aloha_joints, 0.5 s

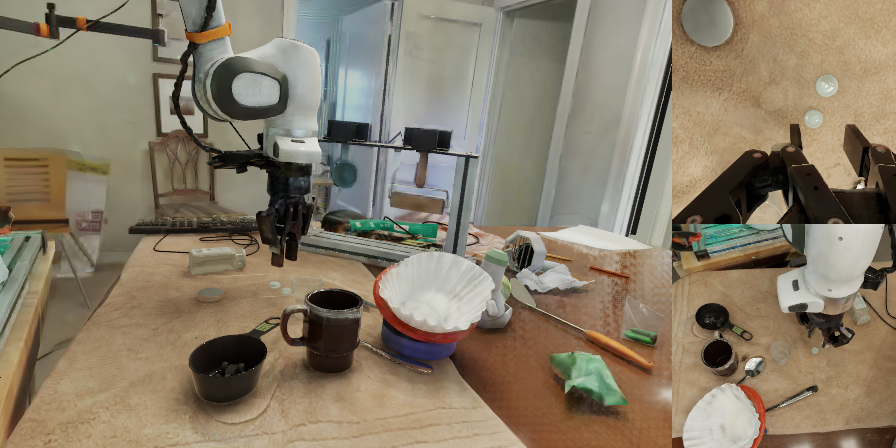R joints 0 18 1 -144 0 162 56, 461 13 67, 0 2 -100, 82 57 1, 38. Camera 209 -652 295, 45 86 -22, 89 -45 7
[-0.003, 0.319, 0.016, -2.517, -0.003, 2.831, 0.973, 0.43]

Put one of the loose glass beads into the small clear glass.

[0.006, 0.345, 0.001, -2.494, -0.041, 2.830, 1.008, 0.43]
